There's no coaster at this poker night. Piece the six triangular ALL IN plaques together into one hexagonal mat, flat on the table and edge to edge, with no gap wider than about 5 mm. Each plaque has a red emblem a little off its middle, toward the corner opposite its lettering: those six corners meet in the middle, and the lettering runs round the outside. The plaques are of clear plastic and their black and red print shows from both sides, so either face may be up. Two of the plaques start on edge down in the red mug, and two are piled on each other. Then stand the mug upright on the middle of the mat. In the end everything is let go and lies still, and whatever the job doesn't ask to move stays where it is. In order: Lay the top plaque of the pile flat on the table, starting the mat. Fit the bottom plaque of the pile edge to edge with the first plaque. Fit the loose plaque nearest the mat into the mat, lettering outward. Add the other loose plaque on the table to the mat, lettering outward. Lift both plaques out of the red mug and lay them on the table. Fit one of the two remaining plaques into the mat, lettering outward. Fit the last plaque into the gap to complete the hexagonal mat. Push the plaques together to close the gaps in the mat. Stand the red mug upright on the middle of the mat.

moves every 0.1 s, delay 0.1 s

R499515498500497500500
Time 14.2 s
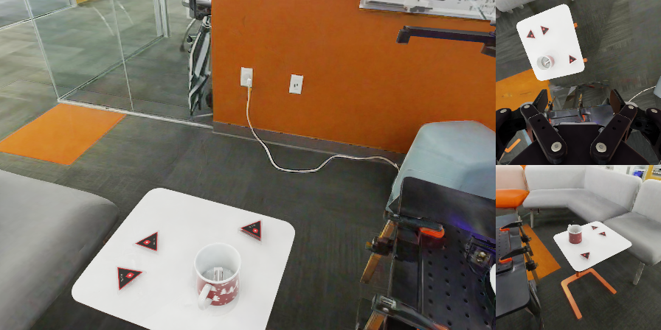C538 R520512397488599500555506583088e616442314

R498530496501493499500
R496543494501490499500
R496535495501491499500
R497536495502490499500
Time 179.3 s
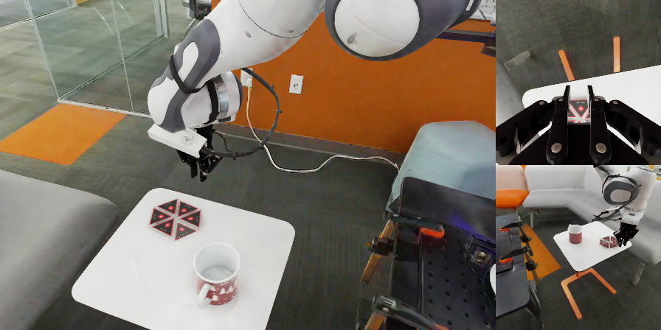C538 R473644412499600499587501451026e537509340

R503500503
hold
hold
hold
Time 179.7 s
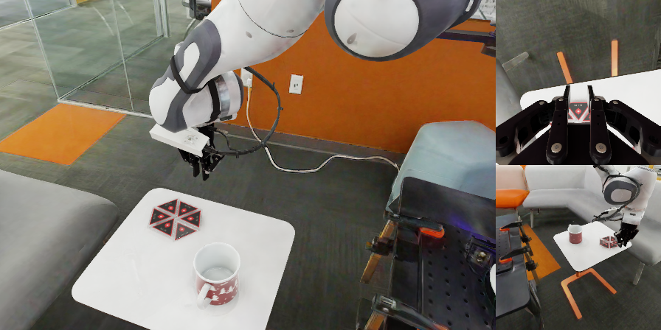C538 R474644413500600500588500453026e537509340

hold
R500501487500493500500
R500502474500485500500
R501503462500479500500
R500501455500476501500
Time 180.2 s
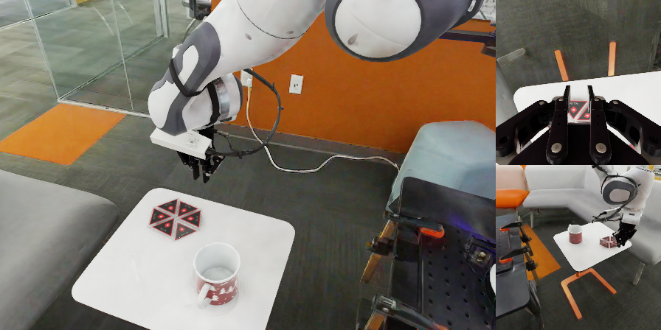C538 R475645409502600500593498464026e536508338

R500500453500475502500
R501498453500475502500
R502497454500475502500
R503497454500475502500
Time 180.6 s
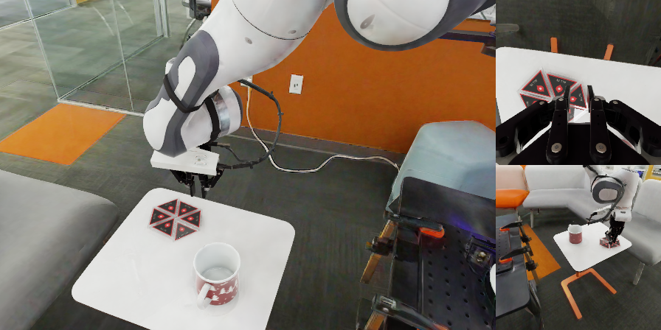C538 R475647395502600500599498489026e535504333

R503497454500475502500
R503497454500474502500
R502497455500474503500
R502496455500474503500
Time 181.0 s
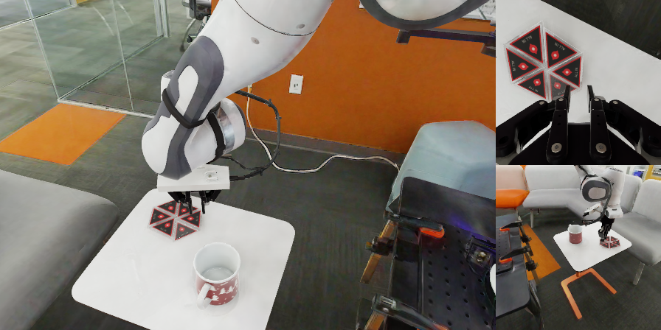C538 R475648382503600500599497517026e535499328

R502496456500475503500
R502497456500475502500
R501506462500478502500
R500515468500482502500
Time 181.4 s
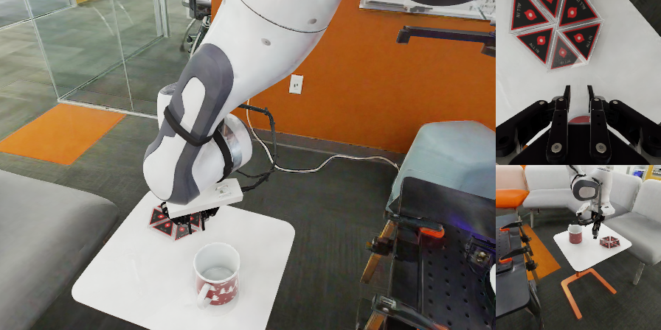C538 R476648370503600500592498539026e536496325

R499513481500488503500
R498517493500494503500
R496520501501498503500
R492521507501499503500
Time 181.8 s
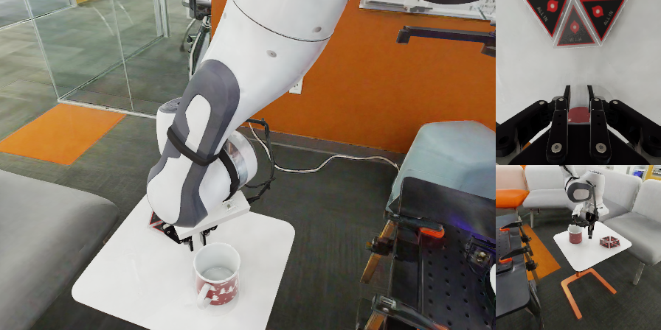C538 R478652363503600500586497551026e535497324

R488521510501500503500
R484517513500500504500
R481513515500501504500
R482509512500501504500
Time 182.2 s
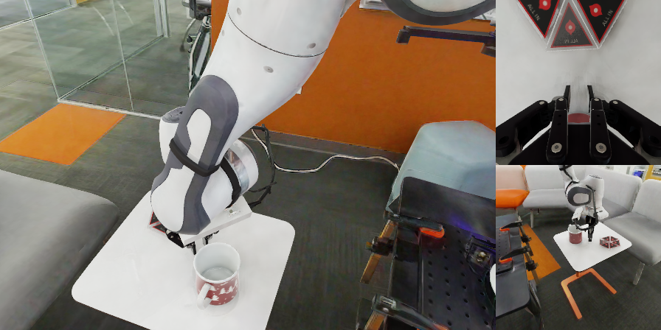C538 R479656364504600500586497551026e534500324

R482508511500501504500
R483507510499501503500
R484507509499500503500
R485507509
